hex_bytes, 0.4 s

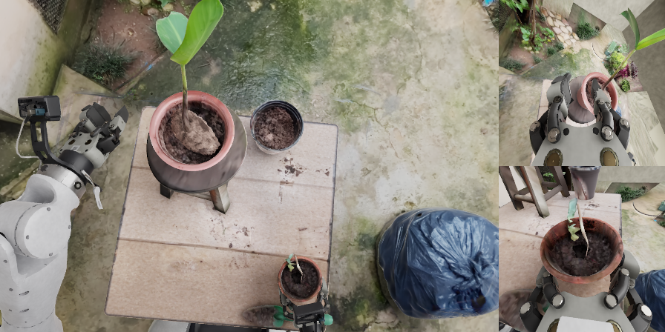R 176 1058 -71, -16 25 96, 99 0 17, 104. L -216 694 245, 33 38 86, 87 -48 -12, 34. Camera 1117, 4 98 21, 100 -4 0

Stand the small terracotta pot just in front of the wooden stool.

7FA7FF8028008008007AF800800800800800800B50
